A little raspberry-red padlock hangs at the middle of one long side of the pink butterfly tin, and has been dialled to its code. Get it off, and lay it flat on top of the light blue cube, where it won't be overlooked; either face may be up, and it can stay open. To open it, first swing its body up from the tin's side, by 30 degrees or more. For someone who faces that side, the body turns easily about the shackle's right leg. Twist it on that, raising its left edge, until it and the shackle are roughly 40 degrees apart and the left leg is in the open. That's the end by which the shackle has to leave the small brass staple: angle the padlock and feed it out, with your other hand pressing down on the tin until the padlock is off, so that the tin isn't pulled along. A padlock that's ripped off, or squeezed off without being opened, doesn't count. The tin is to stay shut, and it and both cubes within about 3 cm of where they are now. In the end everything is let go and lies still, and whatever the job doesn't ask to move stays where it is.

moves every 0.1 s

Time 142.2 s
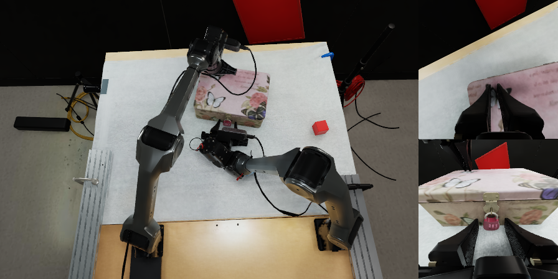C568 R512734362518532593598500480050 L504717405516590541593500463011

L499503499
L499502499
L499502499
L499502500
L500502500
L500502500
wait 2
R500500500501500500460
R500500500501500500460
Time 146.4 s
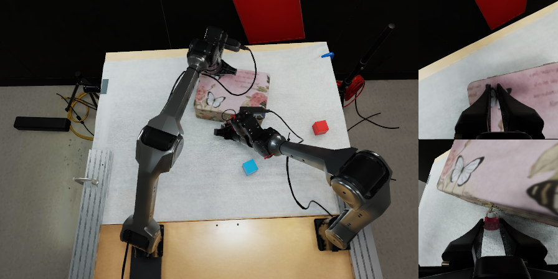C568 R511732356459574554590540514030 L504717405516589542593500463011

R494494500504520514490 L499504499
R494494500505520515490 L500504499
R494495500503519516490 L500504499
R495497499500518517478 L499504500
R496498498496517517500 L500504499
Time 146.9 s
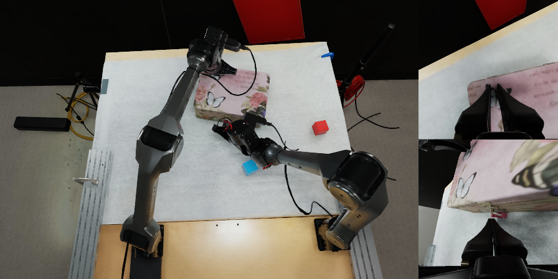C568 R509730357461563568581558493000 L504717405516589542593500463011

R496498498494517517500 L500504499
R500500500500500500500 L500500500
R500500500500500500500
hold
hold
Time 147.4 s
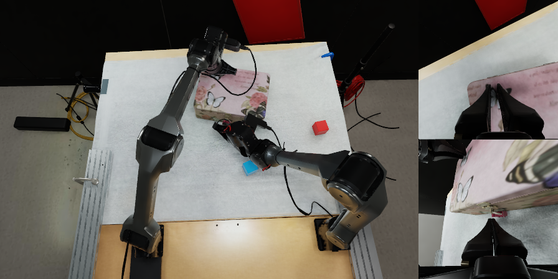C568 R509729357462562569577562487000 L504717405516590541593500463011

hold
hold
R498500496500501499540
R498499494502501497540
R499499493506504490538
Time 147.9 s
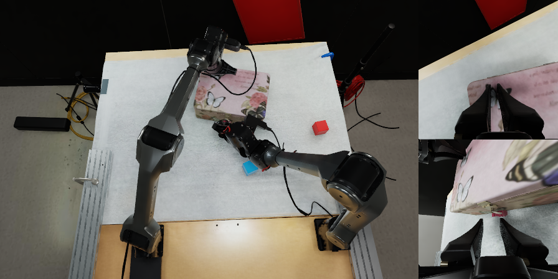C568 R509729357463561570577562486032 L504717405516590541593500463011

R500500492509506483518
R502500492512507476505
R502500493513508473500
R502500493514508471500
R503501493515509471500
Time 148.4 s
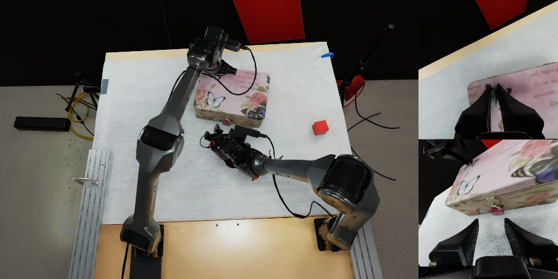C568 R509729354489555583592538487049 L504717405516590541593500463011

R504502493515509471500
R505502494514508472500
R505502495512507475500
R504501496511507478500
R503501498508505484500
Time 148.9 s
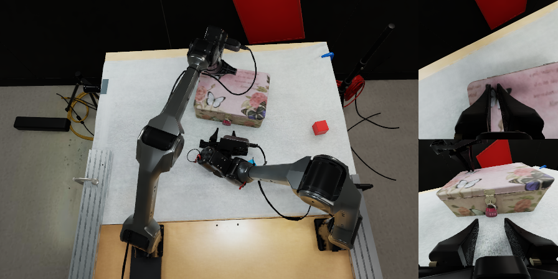C568 R510730352514538592598509482049 L504717405516590541593500463011

R502500498506503488500
R500499499503502493500
R499497500502501497500
R498497500
R499498499
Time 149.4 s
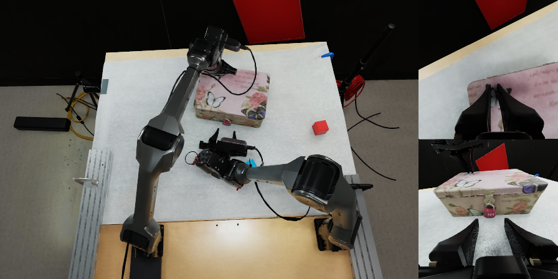C568 R511731352518533593598503480049 L504717405516590541593500463011

R499498499
hold
hold
hold
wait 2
R500504504
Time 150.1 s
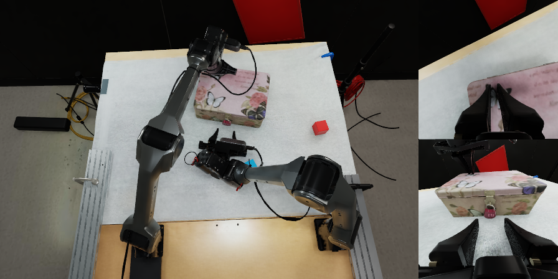C568 R510730351518533593598502480049 L504717405516590541593500463011

R500507508
R501508514
R502507517
R502505516
R501504514
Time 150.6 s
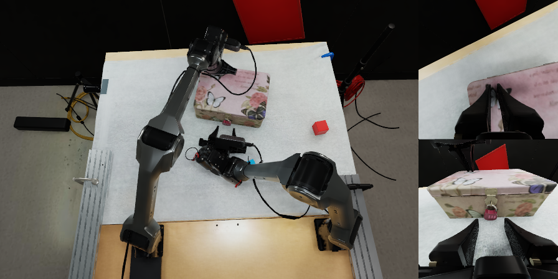C568 R511733355519532593598501480049 L504717405516590541593500463011

R500503513
R501503513
R501503512
R501502509
R501502509
